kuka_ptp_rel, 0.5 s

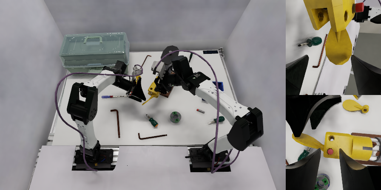R joints 32 84 73 -29 -28 -23, 303 -34 218, 32 75 -58, 92 -38 2, 34. L joints -20 110 79 -49 66 6, 272 44 145, -24 -88 -41, -38 -30 88, 81. Camera -167 25 946, 50 2 -87, -1 -100 -2

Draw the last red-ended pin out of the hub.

R: GRIP(34.2)
L: PTP_REL {A1 0.04, A2 -0.14, A3 -0.20, A4 0.92, A5 0.15, A6 -0.08}
L: GRIP(81.4)
